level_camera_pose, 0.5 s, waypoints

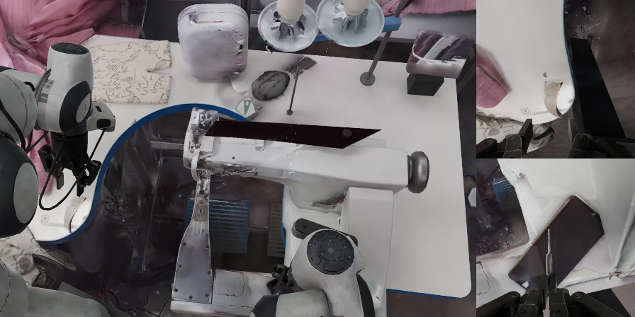R 130 1096 145, 0 100 -1, 94 -1 -34, 6. L -383 1121 371, -18 84 -51, 95 1 -31, 46. Camera 1200, 0 93 37, 100 0 0
R533774286500600499594499466006 L404780343482584449595501469046

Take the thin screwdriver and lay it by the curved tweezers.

R512769292500600505599501487000 L414770343495586450600501491035
